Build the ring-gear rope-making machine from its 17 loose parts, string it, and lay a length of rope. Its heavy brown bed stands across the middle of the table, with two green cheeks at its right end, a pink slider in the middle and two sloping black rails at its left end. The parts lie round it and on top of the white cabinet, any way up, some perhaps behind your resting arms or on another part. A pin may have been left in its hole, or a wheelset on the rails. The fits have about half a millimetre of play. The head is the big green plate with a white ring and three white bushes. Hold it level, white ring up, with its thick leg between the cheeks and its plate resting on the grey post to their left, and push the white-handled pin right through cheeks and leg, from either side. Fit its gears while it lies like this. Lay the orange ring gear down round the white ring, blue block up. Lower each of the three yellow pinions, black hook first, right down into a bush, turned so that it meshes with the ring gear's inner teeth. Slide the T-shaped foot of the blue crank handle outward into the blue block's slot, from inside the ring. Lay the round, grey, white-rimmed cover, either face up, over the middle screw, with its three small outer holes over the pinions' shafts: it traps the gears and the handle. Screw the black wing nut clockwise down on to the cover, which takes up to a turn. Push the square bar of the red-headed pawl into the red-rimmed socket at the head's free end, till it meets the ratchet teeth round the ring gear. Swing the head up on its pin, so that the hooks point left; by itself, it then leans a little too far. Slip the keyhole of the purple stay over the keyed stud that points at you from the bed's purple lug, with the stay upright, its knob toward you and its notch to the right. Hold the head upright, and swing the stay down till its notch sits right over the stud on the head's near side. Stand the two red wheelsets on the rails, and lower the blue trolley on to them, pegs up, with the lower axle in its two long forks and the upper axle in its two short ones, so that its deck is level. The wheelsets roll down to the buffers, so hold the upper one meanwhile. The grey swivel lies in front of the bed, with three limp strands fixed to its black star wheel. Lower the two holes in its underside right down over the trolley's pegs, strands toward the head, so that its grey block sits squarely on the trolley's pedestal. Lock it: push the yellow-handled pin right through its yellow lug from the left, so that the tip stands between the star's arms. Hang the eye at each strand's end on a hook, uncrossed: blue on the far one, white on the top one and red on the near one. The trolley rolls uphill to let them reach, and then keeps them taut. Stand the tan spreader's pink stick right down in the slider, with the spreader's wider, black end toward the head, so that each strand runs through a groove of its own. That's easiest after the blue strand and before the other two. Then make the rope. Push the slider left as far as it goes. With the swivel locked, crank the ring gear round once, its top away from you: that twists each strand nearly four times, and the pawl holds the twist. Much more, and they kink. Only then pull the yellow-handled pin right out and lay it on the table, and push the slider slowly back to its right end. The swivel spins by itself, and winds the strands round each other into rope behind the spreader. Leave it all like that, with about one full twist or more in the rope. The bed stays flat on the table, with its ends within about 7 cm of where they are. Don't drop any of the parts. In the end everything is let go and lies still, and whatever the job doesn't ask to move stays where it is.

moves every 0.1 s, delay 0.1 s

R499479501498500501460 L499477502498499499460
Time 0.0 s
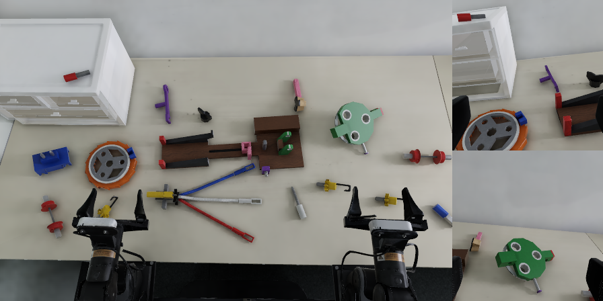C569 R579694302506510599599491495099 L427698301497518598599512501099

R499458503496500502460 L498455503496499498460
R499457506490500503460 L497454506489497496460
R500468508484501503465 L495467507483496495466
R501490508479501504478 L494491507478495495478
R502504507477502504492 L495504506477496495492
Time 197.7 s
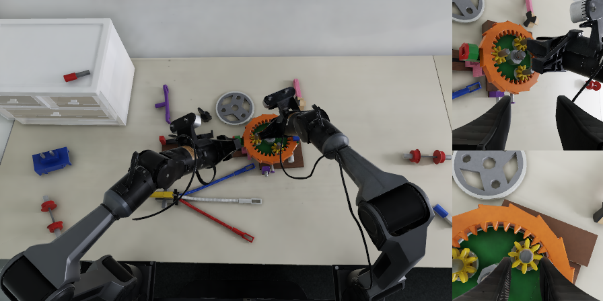C569 R527722356479587544591501542021 L495687326557566549576435499035

R501496499
R501497499
hold
R516498502500501497520
R530497503500501494520
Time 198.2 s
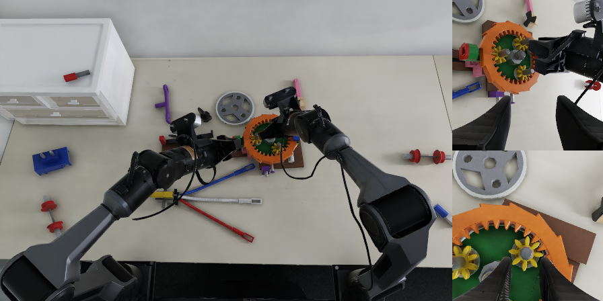C569 R527721356479588544591501542026 L495687326557566549576435499035

R540497504500501492510
R546499506499501490500
R547501507499500489500
R548503507499500489500
R548502506499500489500
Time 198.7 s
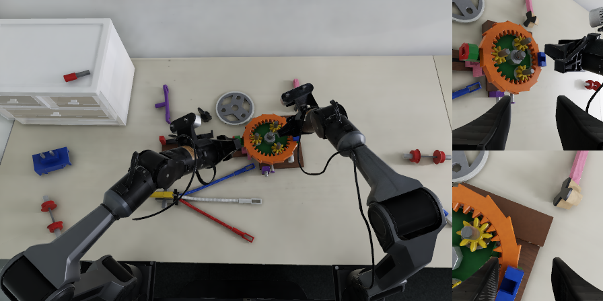C569 R542720357489590543591492540041 L495687326557566549576435499035

R548502504499500490500
R549503502498500490500
R549504500497500489500
R549505498496500489500
R549506496496500489500
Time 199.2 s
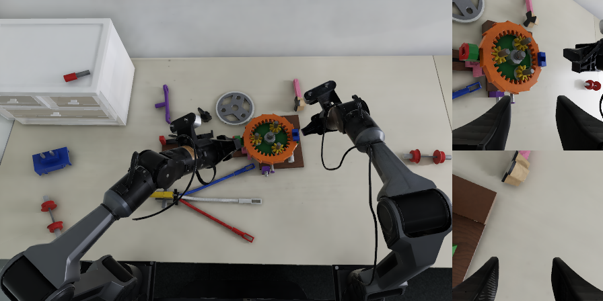C569 R561721359502591541590481539041 L495687326557566549576435499035

R548508494495499490500
R547509491494499490500
R547509490493499490500
R546511487492499490500
R546512485491499490500
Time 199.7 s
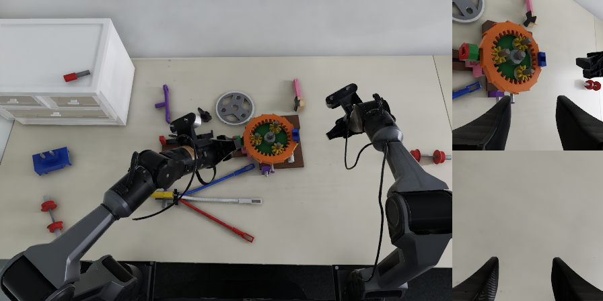C569 R579723356513593535587472541041 L495687326557566549576435499035

R545514484489499490500
R545515481488499491500
R544517479487499492500
R543518478487499492500
R541519475486498493500
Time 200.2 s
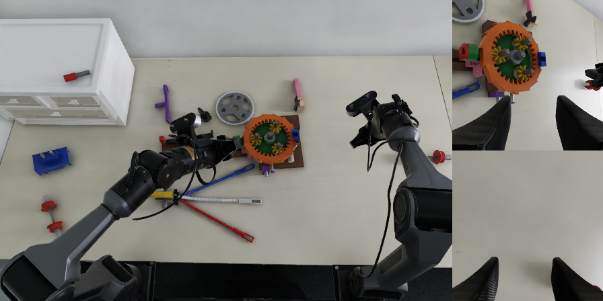C569 R597725350524594524583467545041 L495687326557566549576435499035

R540519473485498494500
R539519471484498494500
R538519469484498495500
R536519467483498496500
R536518466483498496500
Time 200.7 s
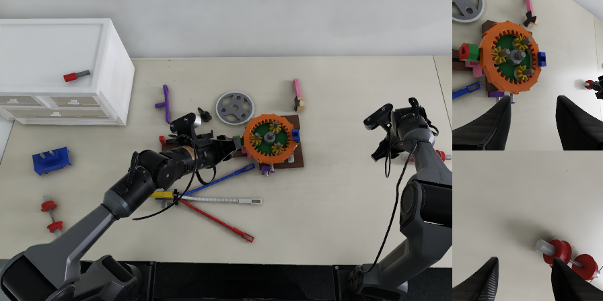C569 R612730340531595508580469552041 L495687326557566549576435499035

R534517464482498497500
R533517463482498497500
R532517462481498498500
R522513472486499499500
R521512471486499500500
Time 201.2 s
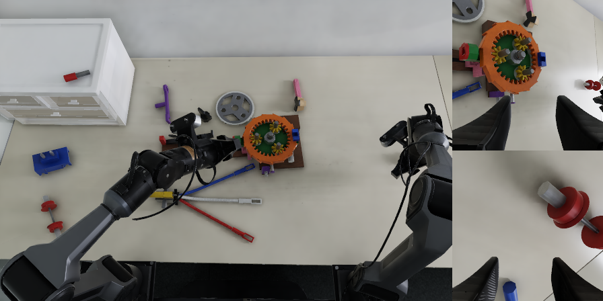C569 R625735327535593490578477559041 L495687326557566549576435499035

R522512467485498501500
R524513463484498501500
R518511469486499501500
R515509473488499501500
R512508475489499501500
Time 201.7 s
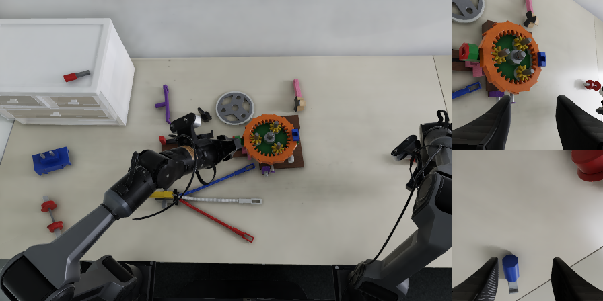C569 R632737317535591477577486562041 L495687326557566549576435499035

R511508476489499502500
R510508478490499502500
R508508481491499502500
R507507483492499501500
R506507484492500501500
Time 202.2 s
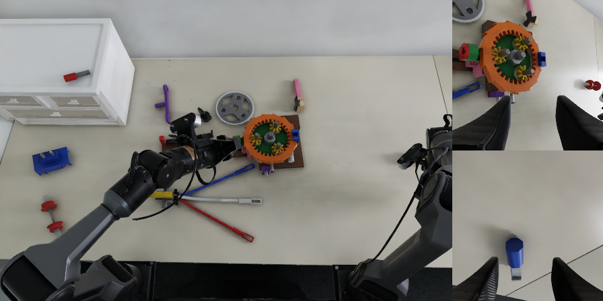C569 R636738311535589469576492564041 L495687326557566549576435499035

R506507484493500502500
R505507484493500502500
R505506485493500502500
R503506488494500501500
R502506490495500501500
